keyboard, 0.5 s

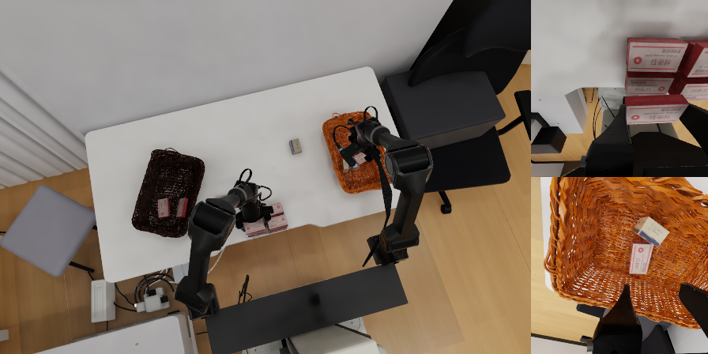R 345 1301 499, 16 99 6, -57 4 82, 61. L -39 1344 242, 8 95 -30, 96 1 26, 68. Camera 1428, 0 96 29, 100 0 0

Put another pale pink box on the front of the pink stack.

R> a3 f6 s1 i5 e37 j2 L> d1 f25 s1 x41
